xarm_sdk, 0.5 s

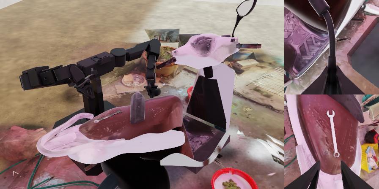R 535 -337 989, 47 25 -85, 88 -12 45, 39. L 398 283 612, 35 -28 -89, -79 -60 -12, 14. Base. Camera 1513 -922 1757, -59 58 -56, 70 71 0
right.set_servo_cartesian([535.0, -336.9, 989.3, 152.0, -16.1, 90.8])
right.set_gripper_position(328)
left.set_servo_cartesian([398.3, 282.6, 611.6, -172.2, -25.5, -56.0])
left.set_gripper_position(116)
base.move(0.0, 0.0, 0.0)

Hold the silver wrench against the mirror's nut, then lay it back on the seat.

right.set_servo_cartesian([533.5, -335.3, 987.4, 152.2, -15.5, 91.1])
right.set_gripper_position(338)
left.set_servo_cartesian([462.0, 330.4, 526.8, -172.2, -24.7, -38.4])
left.set_gripper_position(0)
